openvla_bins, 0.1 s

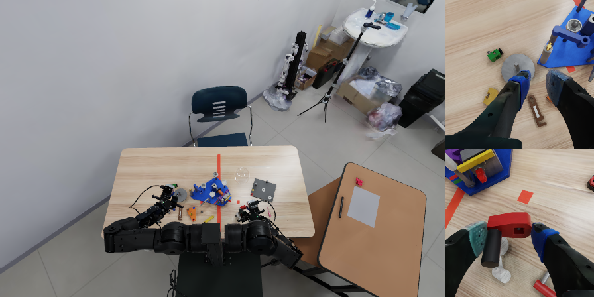R 116 339 1317, -45 -23 86, 89 -22 41, 39. L -245 234 1213, 27 -28 92, 94 29 -18, 17. Camera 1359, -1 -53 -85

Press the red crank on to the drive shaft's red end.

123 130 130 138 123 122 0 128 128 128 128 128 128 45
